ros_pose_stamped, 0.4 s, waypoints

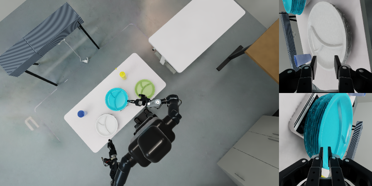R 364 -59 137, 64 51 -57, 44 36 82, 12. L 182 371 141, 78 -24 -58, -55 17 -82, 35. Camera 261 -131 1461, 7 -6 -100, -68 -74 0
right_pose: {position: {x: 0.3640, y: -0.0590, z: 0.1375}, orientation: {x: 0.382, y: 0.801, z: 0.416, w: 0.201}}
right_gripper: {position: 0.0120}
left_pose: {position: {x: 0.1821, y: 0.3709, z: 0.1408}, orientation: {x: -0.526, y: 0.716, z: -0.370, w: 0.272}}
left_gripper: {position: 0.0346}

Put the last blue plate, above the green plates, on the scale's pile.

right_pose: {position: {x: 0.3453, y: -0.0895, z: 0.1827}, orientation: {x: 0.383, y: 0.798, z: 0.418, w: 0.204}}
right_gripper: {position: 0.0458}
left_pose: {position: {x: 0.1819, y: 0.3707, z: 0.1406}, orientation: {x: -0.524, y: 0.716, z: -0.372, w: 0.273}}
left_gripper: {position: 0.0355}
